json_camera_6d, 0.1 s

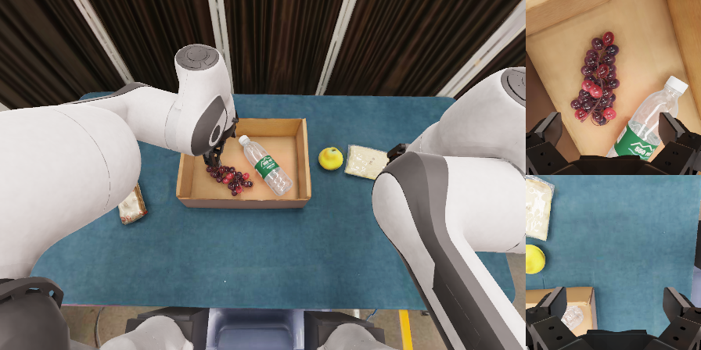R 249 42 561, -1 37 93, -4 93 -37, 85. L -102 -70 759, 1 37 93, 38 -86 34, 85. Camera 855, 1 -36 -93
{"right": {"position": [0.249, 0.042, 0.561], "rotation": [0.999, 0.037, -0.003, -0.035, 0.930, -0.365], "gripper": 0.085}, "left": {"position": [-0.102, -0.070, 0.759], "rotation": [-0.923, -0.354, 0.148, 0.384, -0.860, 0.336], "gripper": 0.085}}

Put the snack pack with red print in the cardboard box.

{"right": {"position": [0.249, 0.042, 0.561], "rotation": [0.999, 0.037, -0.003, -0.035, 0.930, -0.365], "gripper": 0.085}, "left": {"position": [-0.108, -0.066, 0.753], "rotation": [-0.924, -0.360, 0.129, 0.382, -0.859, 0.341], "gripper": 0.085}}
